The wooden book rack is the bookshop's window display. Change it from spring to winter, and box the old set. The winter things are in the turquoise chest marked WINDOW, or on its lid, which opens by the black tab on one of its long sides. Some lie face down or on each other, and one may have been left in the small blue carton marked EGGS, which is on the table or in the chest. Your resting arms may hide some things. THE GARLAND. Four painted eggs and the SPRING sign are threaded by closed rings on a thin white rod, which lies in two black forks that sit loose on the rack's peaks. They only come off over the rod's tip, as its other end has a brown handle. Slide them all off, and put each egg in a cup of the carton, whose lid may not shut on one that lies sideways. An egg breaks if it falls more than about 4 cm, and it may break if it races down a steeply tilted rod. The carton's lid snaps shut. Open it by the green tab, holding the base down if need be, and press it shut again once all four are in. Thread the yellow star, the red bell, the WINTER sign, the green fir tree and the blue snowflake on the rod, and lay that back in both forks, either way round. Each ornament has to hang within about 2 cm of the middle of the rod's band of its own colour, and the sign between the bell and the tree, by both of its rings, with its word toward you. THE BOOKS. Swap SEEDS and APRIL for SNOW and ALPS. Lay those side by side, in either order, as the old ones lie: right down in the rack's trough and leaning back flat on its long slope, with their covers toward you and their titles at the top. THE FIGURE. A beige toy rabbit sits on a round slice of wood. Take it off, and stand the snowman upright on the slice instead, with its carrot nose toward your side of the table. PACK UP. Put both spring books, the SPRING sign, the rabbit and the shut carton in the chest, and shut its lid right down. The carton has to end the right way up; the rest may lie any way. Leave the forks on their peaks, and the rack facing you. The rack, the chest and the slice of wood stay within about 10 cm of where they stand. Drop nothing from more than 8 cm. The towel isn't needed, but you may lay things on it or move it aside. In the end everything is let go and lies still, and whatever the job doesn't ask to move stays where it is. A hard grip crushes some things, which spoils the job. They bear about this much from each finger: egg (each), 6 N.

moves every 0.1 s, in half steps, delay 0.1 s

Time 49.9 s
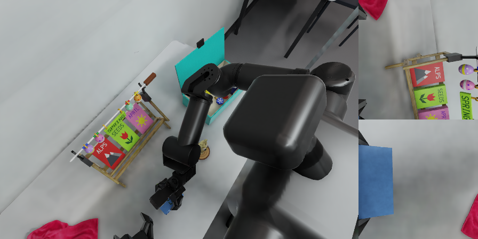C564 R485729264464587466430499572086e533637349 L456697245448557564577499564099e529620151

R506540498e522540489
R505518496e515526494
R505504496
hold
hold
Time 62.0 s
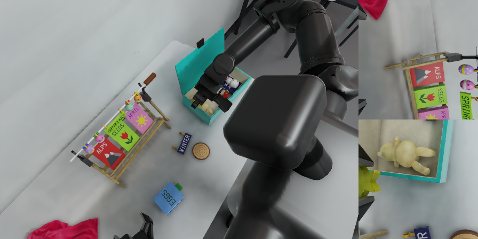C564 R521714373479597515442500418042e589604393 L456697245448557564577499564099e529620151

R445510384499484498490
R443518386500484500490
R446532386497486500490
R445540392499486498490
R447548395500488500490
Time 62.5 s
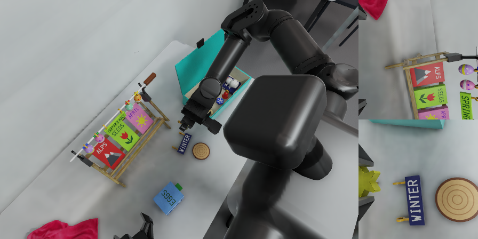C564 R506718346478597512453500412042e564611387 L456697245448557564577499564099e529620151

R447550395498488501490
R451554397499488498490
R450552398499488498490
R460554415500490500490
R469556434500492500490e472564441
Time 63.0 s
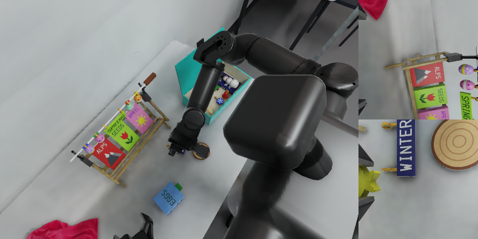C564 R493731321477597510462500408042e543623371 L456697245448557564577499564099e529620151

R484564465e495564459
R497568482
R502552493
R502536496
R500518500e512522496
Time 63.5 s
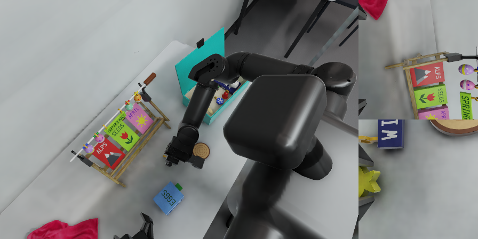C564 R489745314477597509464500407042e540634361 L456697245448557564577499564099e529620151

R502506499e512516503
hold
hold
hold
hold
R500500503500500500514 L520502517498508501491
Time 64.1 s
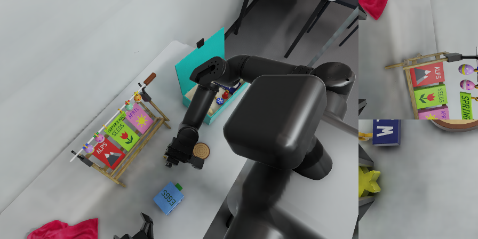C564 R489746313477597509464500407042e541637361 L456697245448557564577499564099e529619151

R501498502500500500513 L541506532496516501491
R503472500500500500510 L573514558494528499477
R503448498e516486528 L595518574493536500481
R512430503480512497508e542480556 L600526578492552499476
R528426507462526493507 L594530577489564498485
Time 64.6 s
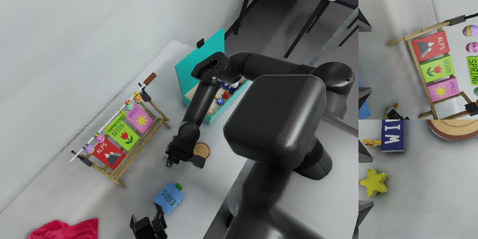C564 R491740313478597507463499407055e545635365 L472700257463560571590502544073e520620152

R537436520453536490514 L577536565487568502486e385514525
R540448518447540489511 L566536556487572502492e375514540
R543460521446542488516 L552536546487570502500
R542464514445542486511 L543534545488570507500
R535474504448546486514 L535532544488570507491
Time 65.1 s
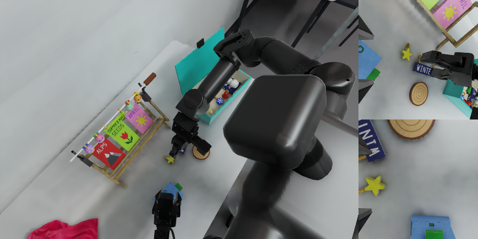C564 R501726316485594468433466433076e565631381 L493711270511569571598502482056e494624160

R528484491449546488509 L529528553491568504491
R525498474449546485511 L522522553495558504494
R518508467453550483507 L520518547495550504500
R512520452455552483505 L513512535498534504500
R507530442455552483500 L507506530501522502500
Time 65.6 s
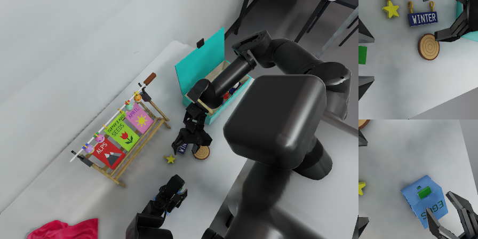C564 R506723310473573437410457489092e581637383 L503719278544576548574499433047e490643172

R504540428457552482508 L502504513498510501500
R498546420459552481508e508562457 L498500507
R496548411456552480505e502568446
R496552411459552481500
R500546418464546482500
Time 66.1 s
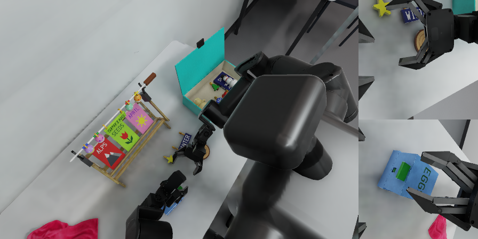C564 R503732293449552432415478548101e585651373 L504720280547577544570499428047e489647176

R498538427468540484500
R496528451477528489506
R501520464484518492506
R499510486492510496500
R500502493
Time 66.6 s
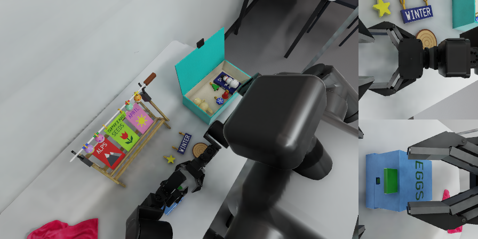C564 R503740279436544437430500571105e587663360 L504720280546577544570499428047e489647176

hold
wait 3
R485508486 L499524498
R471518474 L496550498
R466520463 L498550497
R466522463 L499538498
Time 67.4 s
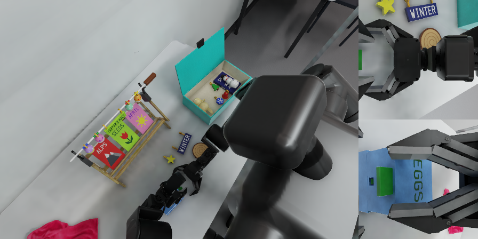C564 R499743276435544438431500572106e584666356 L503726280546577544569500428047e490648177

R473518470 L500520500502498499472
R482514479 L504506502502498499472
R492508489500500500474 L506502501500500500482
R498502494500500500474 L506502501499500498489
R500502497500500500481 L503502500499500498489
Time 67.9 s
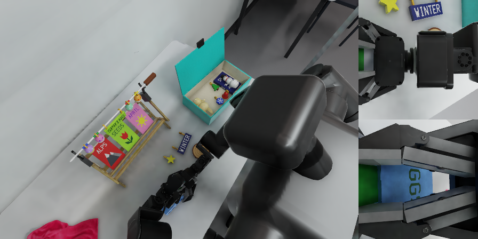C564 R493746271435544438431500572096e579669349 L503729280546577545570500429032e491650178

R502500496500498500488 L503502500502500499489
R502500496500498500488 L500494497
R502500496500498500488 L496486495
R502502496 L495482494
R504504499 L495480496
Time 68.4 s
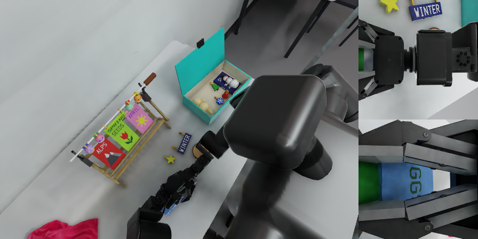C564 R493745270435543438431500572092e579669349 L503728279546577545570500429032e490649177

R504504502 L498488497
R503504500 L500494500
hold
hold
hold
L491480492502500496507
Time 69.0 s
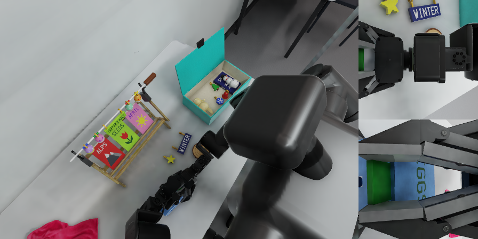C564 R493746270435544437431500572092e579669349 L502726278546577545570500429032e489647176

L483464483
L469452471503500498500
L460446462505500496500
L451454454
L445462449502500499500
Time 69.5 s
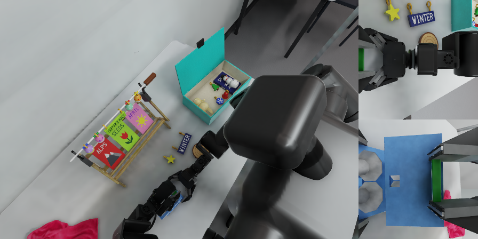C564 R493746270435544437430500572092e579669349 L496715272549573548570499428032e485637171

L441474444503500498500
L439482441503498498500
L436496440
L437504437502500499500
L437516437500498497500
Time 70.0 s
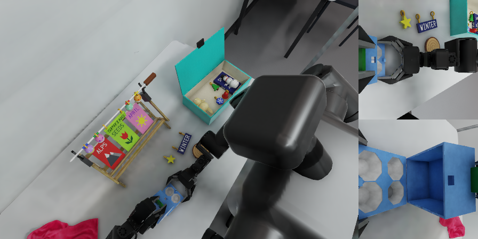C564 R493746270435544437430500572092e579669349 L482709259552569550569500428032e481623167

L438526439500496497500
L446534448502498496500
L451538454
L465532469
L479524481502498499500
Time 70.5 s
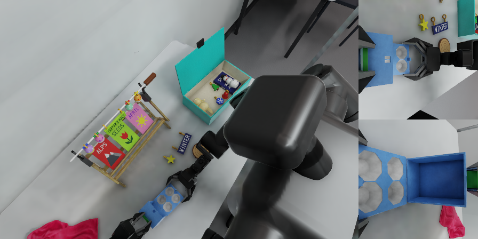C564 R493746270435544437430500572092e579669349 L469715246554567551569500428032e483628168

L490512493
L496506498
hold
hold
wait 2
R501500502500502500515 L500502500500498500515
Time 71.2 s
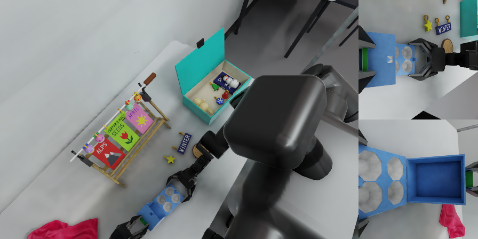C564 R493746270435544437430500572092e579669349 L467717244554566552570500428032e483631169

R502498503500502500515 L498500501500498500515
R517484517500500500512 L494478492500500500511
R529470533 L488456484
R536458566508494501494 L485456483
R538448589517488503494 L491468487
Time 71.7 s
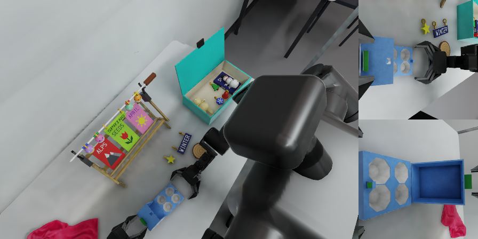C564 R499744275437546437429500571105e583665355 L465711243553566553570500429046e482626168

R531436606524482505486 L497484492
R529434613528478504490 L499496496
R527432617530476503484
R525432618530478503489
R525432618530478503484
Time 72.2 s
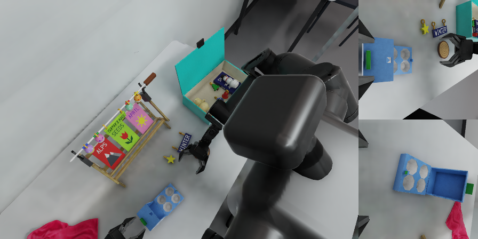C564 R511731301449560438417486554086e593646378 L464708241554566552570500429046e481622167

R527432617531476505489
R525432615531478505484
R528434616530478503489e547412527
R528438616530476503485e549420519
R526440620531476505490
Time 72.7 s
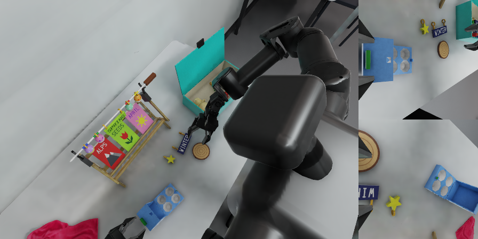C564 R521717331463576447407475528063e605624388 L464708241554566553570500429046e481622167

R527450621534476505485
R530460625535474504490
R528476629535472504487
R527490631538472504491
R529508627540472503490
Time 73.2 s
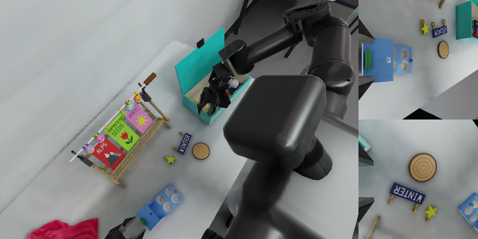C564 R532709362474590465405470494043e615613388 L464708241554566553570500429046e481622167

R530518625538470502493
R530532622538470502500
R528540619537470503500
R530546612536470501492
R529546613537470500492
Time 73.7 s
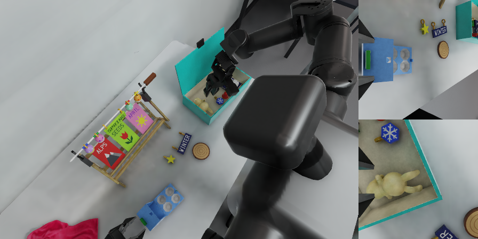C564 R541718395479598493412478458033e615612388 L464708241554566553570500429046e481622167

R528546606534470499495
R529548600533472501500
R526540583527476500492
R523534565523480498492e481502504
R510522544516486501495e484500505
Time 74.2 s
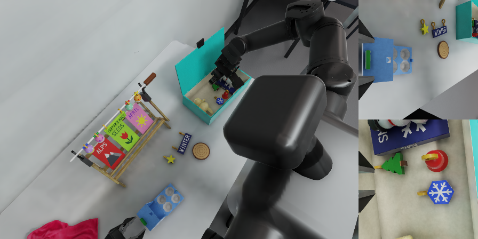C564 R549729421478596518426496433023e612614389 L464708241554566553570500429046e481622167

R505512531510490500500
R496502515506496501500
R494500499
R494500495
R495500496
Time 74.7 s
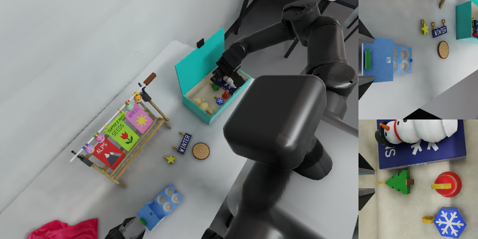C564 R551732427477594524429501429020e610614390 L464708241554566553570500429046e481622167

R495498496
R495498496
R495498496
R496498498
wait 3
R498520501
R497540502
R501552502
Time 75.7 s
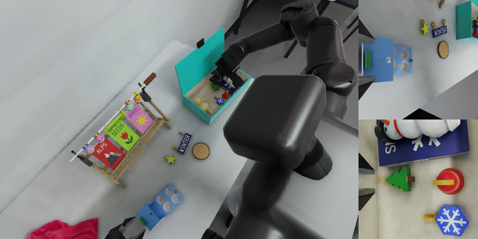C564 R549734427476594523430500429020e608615390 L464708241554566553570500429046e481622167

R504554502
R506542501
R507530500499498498500
R504516502
R504508502
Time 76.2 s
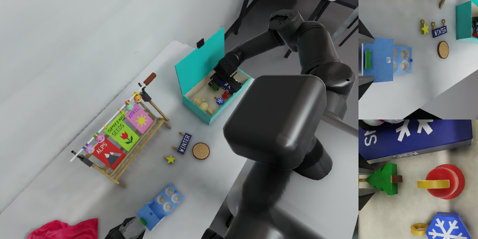C564 R549743427476595522430499428020e602621390 L464708241554566553570500429046e481622167

R504504502502500499480
R504504502502500499480
R503504500500500500490
R504502502
R504502502
